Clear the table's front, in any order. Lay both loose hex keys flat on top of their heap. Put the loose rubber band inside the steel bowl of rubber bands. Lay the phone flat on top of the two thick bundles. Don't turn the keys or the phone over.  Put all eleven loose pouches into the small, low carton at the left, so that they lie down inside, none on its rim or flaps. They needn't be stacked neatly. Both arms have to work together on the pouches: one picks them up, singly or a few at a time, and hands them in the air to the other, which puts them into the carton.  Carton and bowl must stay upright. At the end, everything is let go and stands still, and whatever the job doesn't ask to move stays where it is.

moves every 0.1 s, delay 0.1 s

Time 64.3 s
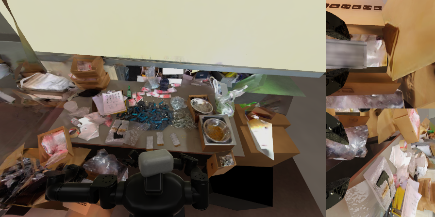C550 R425778356431552551560500580072e551756322 L324846316477596487527519594057e358708285

L502540492498503502490e512529523
L500517495e506514510
L497504497
L498500499
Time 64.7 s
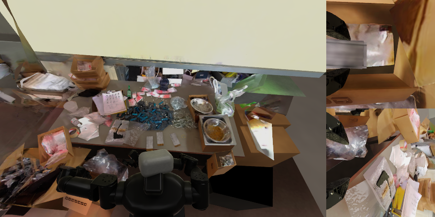C550 R425778356431552551560500580072e551756322 L325859314475596487529521593057e362718293

hold
hold
hold
L500500499500500500514
L500500499500500500514
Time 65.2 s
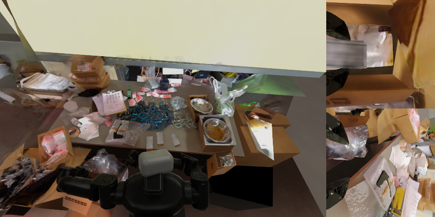C550 R425778356431552551560500580072e551756322 L325859314475596487529521593058e362718294

L500500500500500500512
L500500500500500500505
hold
hold
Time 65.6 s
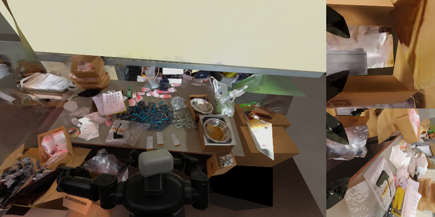C550 R425778356431552551560500580072e551756322 L325859314475596487529521593070e362718293

hold
hold
L500476500500500500508
L500452501500500500508
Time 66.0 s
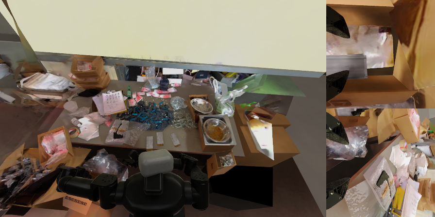C550 R425778356431552551560500580072e551756322 L325858313475596486530521593070e361716292

L498439506502499500507
L502439509
L503463508
L500487506
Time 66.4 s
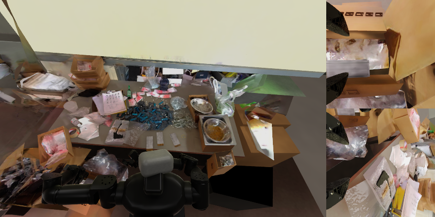C550 R425778356431552551560500580072e551756322 L325836314475596486529521593078e357703279

hold
hold
hold
R505504505499501501500e506500499
R519516518496505501500e517502495
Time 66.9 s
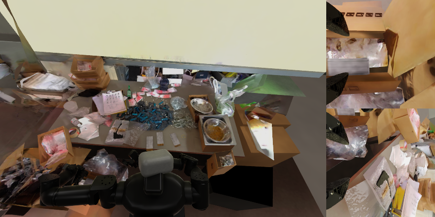C550 R425778356431552551560500580072e553756322 L326835315475596487529520593078e357701278

R541531537494510500500e531503490
R564544552492515500500e544502484
R586552561492518500500e555498478
R606554563493520499500e560493473
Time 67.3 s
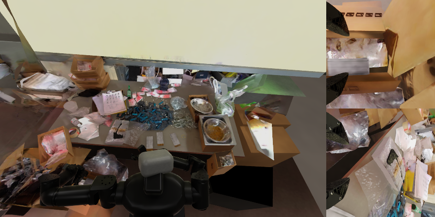C550 R444790373439555556571508570072e566756318 L325835315475596487529520593078e357701278

R622550561496520498500e562487470
R631541555499519497500e560480468
R633531546501517495500e555475469
R624518536503514495500e547473472
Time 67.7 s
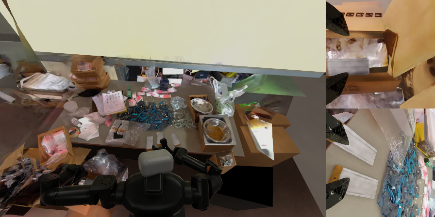C550 R493808397457559568587509548072e590750307 L325835315475596487529520593078e357701278

R607506526504511495500e538473476
R582501516503508495500e527477482
R547499508502504497500e515486489
R518500502e506495495
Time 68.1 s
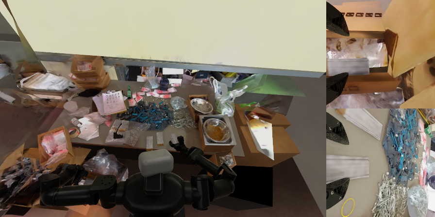C550 R532810408471558576594501535072e604740298 L325835315475596487529520593078e357701278

R502501499
R499501499
hold
R499501499
R499501499
R499501499
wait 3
R499503499
R500506499500502500500
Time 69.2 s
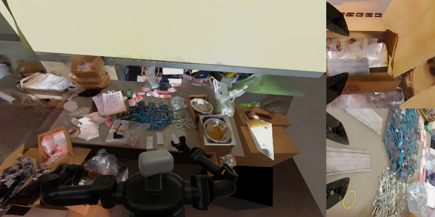C550 R534810408472558577594500535072e605739297 L325835315475596487529520593078e357701278

R500507498
R500508498
R501508499
R500507499
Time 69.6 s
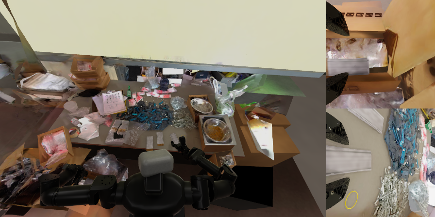C550 R535812408473557577594500533072e604741297 L325835315475596487529520593078e357701278

R499507498
R499508499
R499508498
R499508499
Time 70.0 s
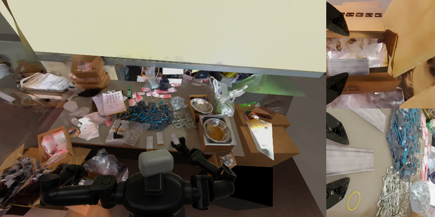C550 R535814408473557577594500533072e603742297 L325835315475596487529520593078e357701278

R500509498
R500500500500500500500
R500500500
hold
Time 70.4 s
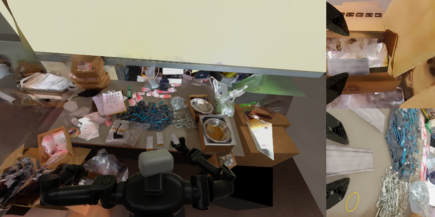C550 R534815409473556578594500533073e603742297 L325835315475596487529520593078e357701278

hold
R500501500500500500471
R500501500500500500471
R501502499500500500476
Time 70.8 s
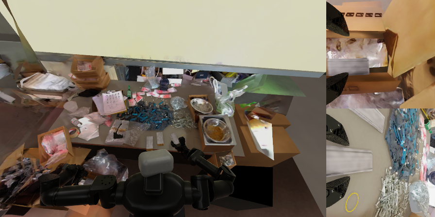C550 R534814409472556578594500533063e603742297 L325835315475596487529520593078e357701278

R501503498499500500488
R501503498499500500487
R501503498499500499487
R501487498
R501470498
R500456501
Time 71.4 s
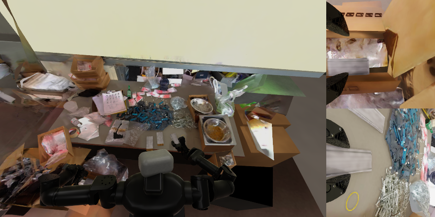C550 R534812408473558577594500533057e604741297 L325835315475596487529520593078e357701278

R499452504
R499454503
R499454503
R499470502
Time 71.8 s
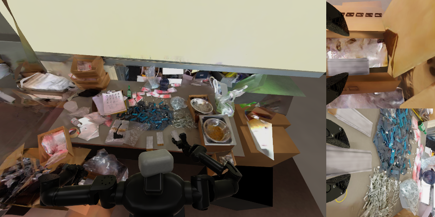C550 R534795408473558577594500533057e609734298 L325835315475596487529520593078e357701278

R499487502
hold
hold
L505501505e500501502
L519501520501501500500e500503506
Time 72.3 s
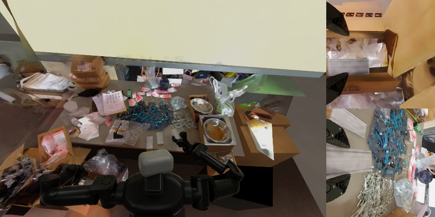C550 R534790409473557578594500533057e610732298 L325835315475596487529520593078e357702278

L541501541503504499500e501507511
L564498559505507497500e502509517
L580490568506508497500e503509522
L592478572507509497500e504508527
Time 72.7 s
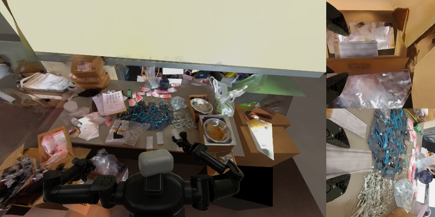C550 R534790409473557578594500533057e610732298 L342833331475596491534517593078e358704283

L600466571507510497500e505506531
L602455562507510497500e507503534
L600447549507510497500e508498534
L593442533507509498500e508495532
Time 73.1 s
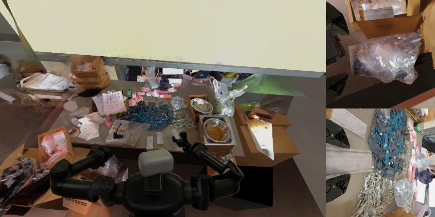C550 R534790409473557578594500533057e610732298 L379819357476597503545508589078e360706294

L582442519506508498500e509493529
L570447507505508499500e509491526
L554456499504507499500e508491522
L539467495503506499500e506492516
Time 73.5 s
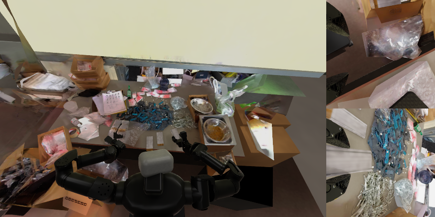C550 R534790409473557578594500533057e610732298 L409797364478597512553501585078e363703305

L522480495501503500500e504495510
L510492498e502498505
L503499500
hold
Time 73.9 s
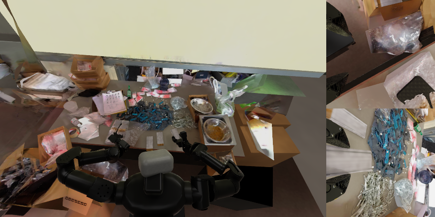C550 R534790409473557578594500533057e610732299 L417790363479597515556500583078e364701309

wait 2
R494503499500499501490e498503501
R475514494499497502490e490513506
R447527487497494503490e479525512
R419536478496490503490e467535519
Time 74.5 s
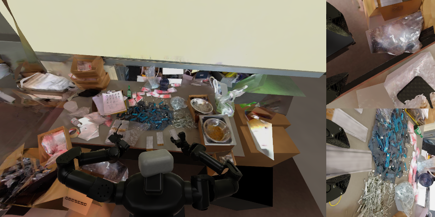C550 R527793407470557577593502536057e606735300 L417790362479597514556500583078e364701309

R397536470496486503490e456539523
R380532459497482503490e446539525
R369523449499479503490e439535525
R367513440501478502490e434529523
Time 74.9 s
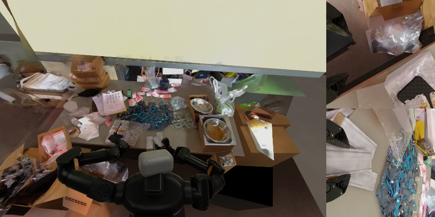C550 R485806394453558566584507554057e588750309 L417790362479597514556500583078e364701309

R374503434504478501490e433522520
R388494434506479501490e437514517
R408490440506481500490e446508513
R433490454506486500490e458504508
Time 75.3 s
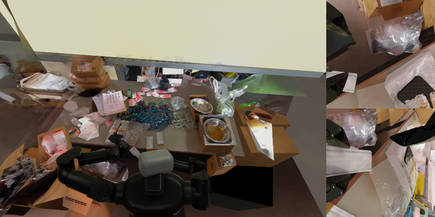C550 R437807368434554552564504577057e564758316 L417790362479597514556500583078e364701309

R461492472504492500490e474501504
R486499489502497500490e490500502
R498500500
R501501501
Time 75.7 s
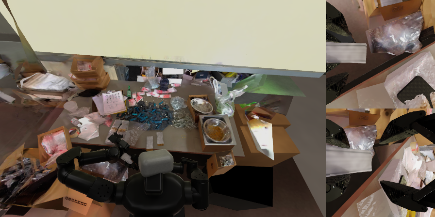C550 R423804357428551547556501583057e554759318 L417790362479597514556500583078e364701309

hold
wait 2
R500483501
R500466502
R498456504
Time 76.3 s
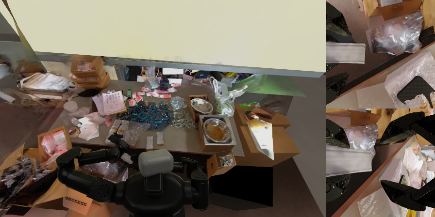C550 R423801357429553547556500583057e554758319 L417790362479597514556500583078e364701309

R498461504
R498469502
R498474502
R499486501
